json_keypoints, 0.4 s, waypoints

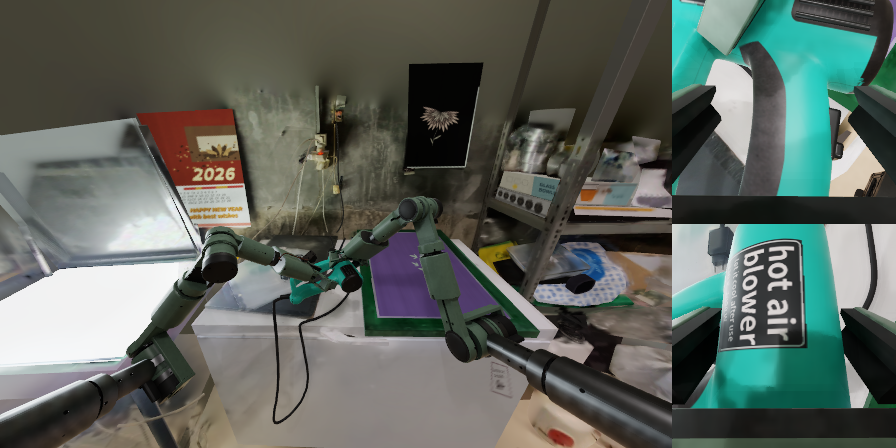R 708 -17 143, 45 46 -76, 33 -88 -34, 67. L 634 29 149, 45 -63 -63, -81 -58 0, 74. Base. Camera 92 0 555, 92 0 -39, 0 -100 0
{"right": {"points": [654.2, -72.9, 234.1, 694.2, 21.1, 157.6, 722.7, -55.5, 127.8]}, "left": {"points": [580.3, 105.2, 224.5, 595.9, 2.2, 148.6, 672.6, 56.8, 148.6]}, "base": [0.0, 0.0, 0.000]}

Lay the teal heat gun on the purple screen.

{"right": {"points": [654.3, -72.8, 234.5, 700.9, 3.4, 151.0, 716.1, -37.6, 135.1]}, "left": {"points": [573.7, 113.0, 241.6, 588.4, 9.5, 165.8, 666.1, 64.7, 165.5]}, "base": [0.0, -0.1, -0.001]}
